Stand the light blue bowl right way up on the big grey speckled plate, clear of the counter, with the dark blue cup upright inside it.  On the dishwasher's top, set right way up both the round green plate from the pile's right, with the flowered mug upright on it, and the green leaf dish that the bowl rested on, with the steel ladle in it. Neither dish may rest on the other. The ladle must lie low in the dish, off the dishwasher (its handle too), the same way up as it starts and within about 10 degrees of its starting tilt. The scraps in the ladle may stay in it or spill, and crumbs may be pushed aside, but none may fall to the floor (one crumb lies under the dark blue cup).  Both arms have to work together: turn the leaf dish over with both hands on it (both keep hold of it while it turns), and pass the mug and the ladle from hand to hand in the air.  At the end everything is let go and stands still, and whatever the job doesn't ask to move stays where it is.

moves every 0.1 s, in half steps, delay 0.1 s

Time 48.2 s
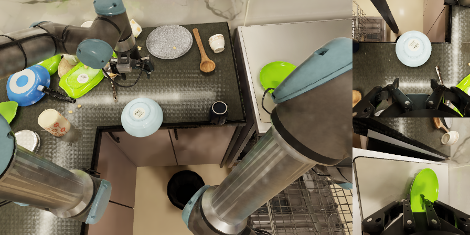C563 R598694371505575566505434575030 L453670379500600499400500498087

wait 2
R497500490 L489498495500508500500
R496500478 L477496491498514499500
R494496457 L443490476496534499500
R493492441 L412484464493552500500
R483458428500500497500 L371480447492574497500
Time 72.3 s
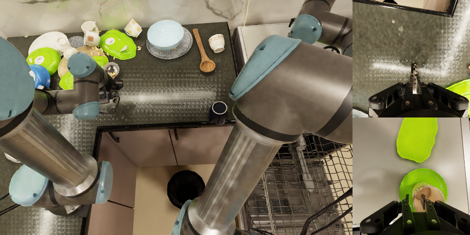C563 R601681399502600501493501400035 L420697385496594533401500486012

L500500500500500500488
L500500500500500500488
hold
hold
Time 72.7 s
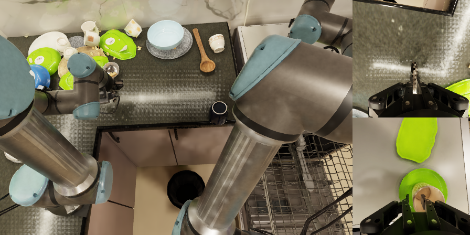C563 R601681399503600501493501400035 L420697385495594534401500486012

L500490500
L500478500
R499488502 L500444500
R499476502 L500410503
R496442502 L512372504502510501490
R492408501502500501500 L524342505503522500490
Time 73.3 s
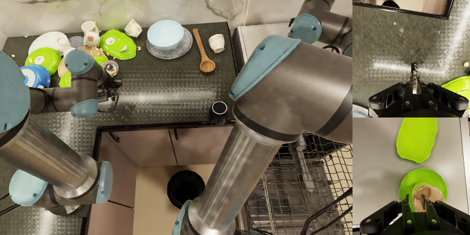C563 R601681399503600501493501400035 L420692385496594533401500486012

R446390493503506510500 L554358507503550500490
R399384486507510517500 L581382507501574498490
R353392475508514523500 L601412506501594498490
R320400469509518526500 L616434507501608498490
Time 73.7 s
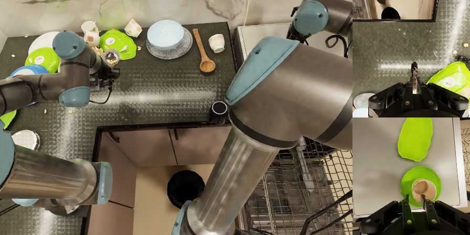C563 R595669399499600502491502400035 L425676385501594533400500503012

R302410464509518526500 L619448506503614500490
R293416459507518525500 L621456506503618500490
R288418459508516523500 L620460505503618500490
R287420458508516523500 L618464504501618498490
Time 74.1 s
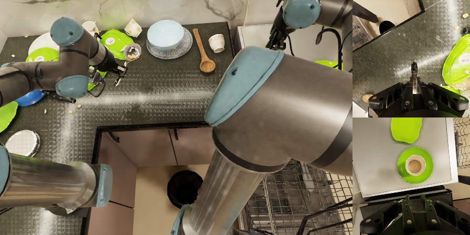C563 R573658395489599506483504401035 L439669386516594529412501547012

R285416456509516526500 L616466502501618498490
R286414455509518529500 L615466501501620498490
R286414455508518533500 L616466500501620498490
R286414455509520536500 L616468500501620498490
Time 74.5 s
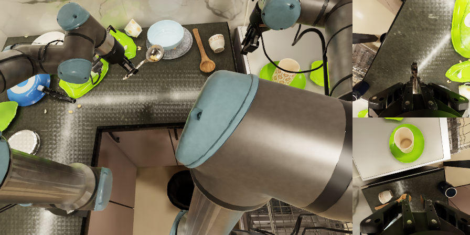C563 R547648391480597510476505403035 L453665386528594518445501583012

R282424457506518539500 L616468497501618498490
R279434457505516541500 L616468497501618498490
R280466460504510540500 L606470497501608498490
R280496463502504536500 L596474497501598498490
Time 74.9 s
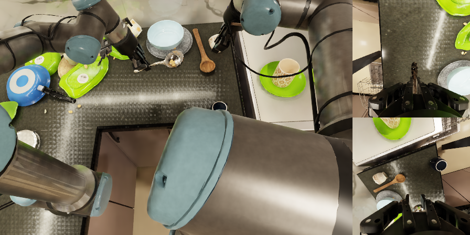C563 R522639386466593515468504405035 L466662386534594502491501600012

R309530471503500527500 L576480498501576498490
R335558480502498518500 L558484498501558498490
R379562490502498511500 L538488498501538498490
R416562497500498507500 L523492499501522498490
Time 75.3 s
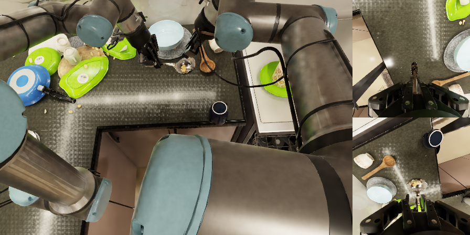C563 R498641382455588516467501406035 L476659385533594491526501597012

R448546500 L513496499501512498490
R470530501 L507496500
R484518501 L504498501
R493510500 L503498502
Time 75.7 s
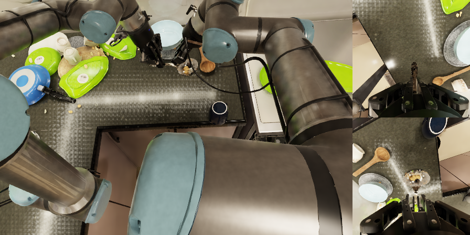C563 R490647382453587516467500406035 L478659385533594488532500595012

R496506499
hold
hold
hold
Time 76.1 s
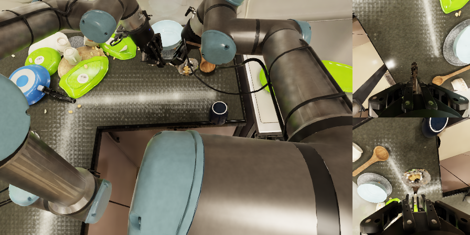C563 R489648382453587516467499405035 L478658385533594488533500594012

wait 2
R497508500503498500500
R491518499503496500500
R483532503
R478544504502494501500
R474548506
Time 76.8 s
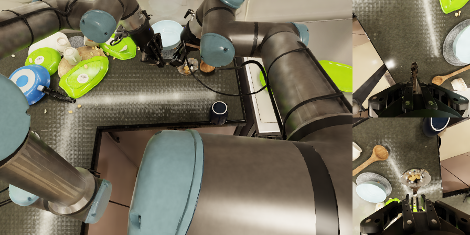C563 R488650382452586516468500405035 L478658386533594489533500594012

R475546507
R481536506500498500466
R488524503500500500466
R493514503500500500466
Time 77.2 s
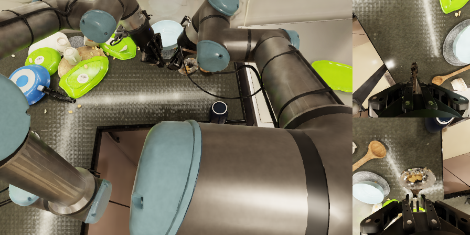C563 R486655383452586516470500405035 L478658386533594489533500594012

R497508500
R497504500500500500479
R500502500500500500488
R500502500500500500488
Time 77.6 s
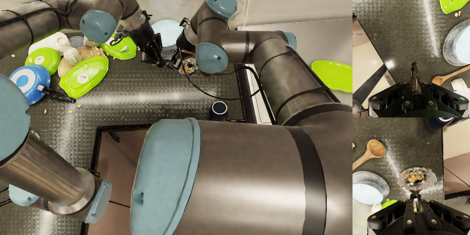C563 R485656383452586516470500405013 L478658386533594489533500594013

R500500500500500500488
hold
L501498498500500500527
L501498498500500500527
L500498500500500500527
L500500500500500500527
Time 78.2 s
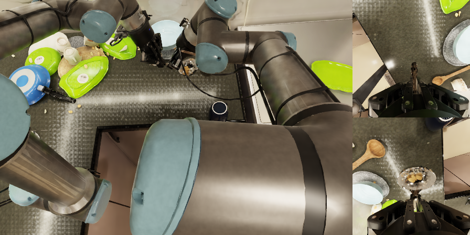C563 R485656383452586516470500405013 L478658385533594489533500594014

R512500497 L500500500500500500523
R525500493 L502498501500500500506
R557500482
R589498473
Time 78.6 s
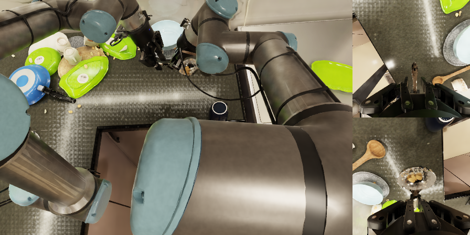C563 R485657383452586515470500405013 L478658385533594488533500594039

R627498473
R657498477
R684500497500502500490 L496490502
R702502517500504500490 L492480501
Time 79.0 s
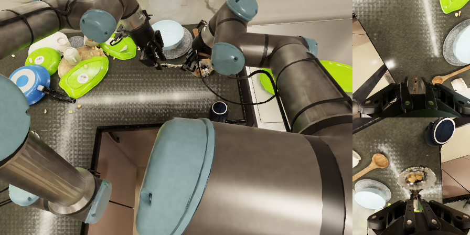C563 R497657380452586515470500405013 L478658386533594489533500594039

R713502532 L511470491509520501500
R721502543500506500490 L531460481520538502500
R724504545500508500490 L573478454529570508507
R727502545500508500490 L610498426532596513507
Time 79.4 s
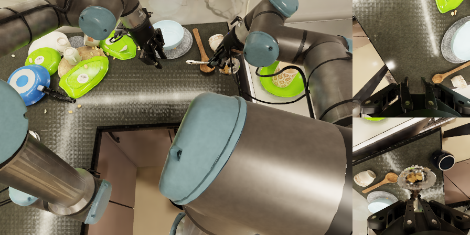C563 R524657383452586516468500405013 L480655385532594489539498592039

R729502544500508500490 L638518404534612517519
R729502544500508500490 L657534388534622517519
R731504542500508500490 L667544381534624517528
R732504541500508500490 L671548379534624514524
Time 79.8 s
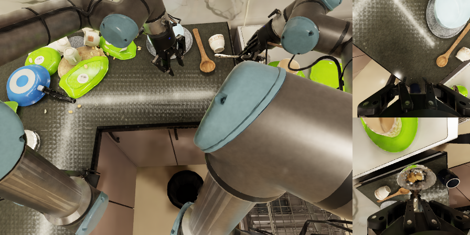C563 R548657388453586518465500406013 L492655376523597491570490571047

R731506538500508500490 L667564381530618517530
R732506534500508500490 L662580385527614517525
R733508529 L641590397520600520522
R732510524 L623596408516588522517
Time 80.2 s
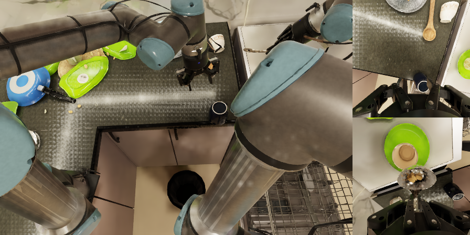C563 R578658394453586520462500408013 L515663360511599496597490521075

R731516518 L590582429510566520510
R731522511 L567566447508550516500
R730532502 L542544466505532511500
R730540495 L524528480503518507500
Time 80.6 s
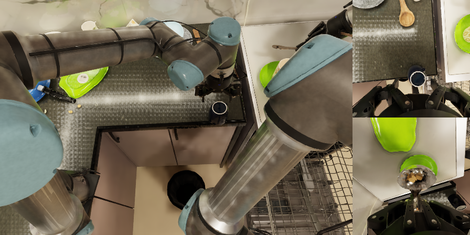C563 R606660397453586520461500408013 L527673351503600499599497490088

R725554485500496500490 L511516491502510504500
R721564477 L505508496
R714580466498494499490 L501506498
R707590459498492499490
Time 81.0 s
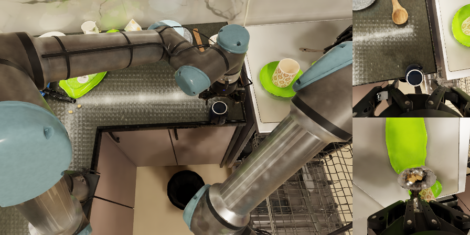C563 R630665396453586520461500408013 L529675349501600500599499485088

R668606461498492499490
R631618466498494499490
R584606476
R548590485
